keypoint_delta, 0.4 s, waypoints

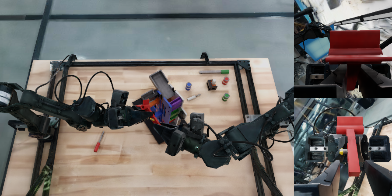R 30 671 226, -85 13 51, 38 82 42, 30. L 1 666 262, 92 -38 -7, -37 -83 -42, 12. Camera 1041, -1 90 43, 100 1 0

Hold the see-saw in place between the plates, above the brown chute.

R493502505501503501498496497 L500500500504510505496491495
